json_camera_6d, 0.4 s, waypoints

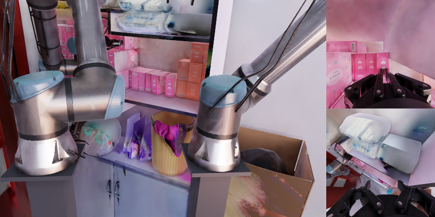R 62 -398 868, -11 62 78, 99 4 11, 88. L -237 -363 1254, 48 -28 83, 88 20 -44, 11. Camera 373, 5 -94 -35
{"right": {"position": [0.062, -0.398, 0.868], "rotation": [-0.036, -0.784, 0.619, 0.993, 0.043, 0.112], "gripper": 0.088}, "left": {"position": [-0.237, -0.363, 1.254], "rotation": [0.045, -0.937, -0.345, 0.875, 0.203, -0.439], "gripper": 0.011}}

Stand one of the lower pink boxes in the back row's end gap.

{"right": {"position": [0.062, -0.398, 0.868], "rotation": [-0.036, -0.784, 0.619, 0.993, 0.043, 0.112], "gripper": 0.088}, "left": {"position": [-0.225, -0.369, 1.275], "rotation": [0.045, -0.938, -0.345, 0.875, 0.204, -0.440], "gripper": 0.011}}
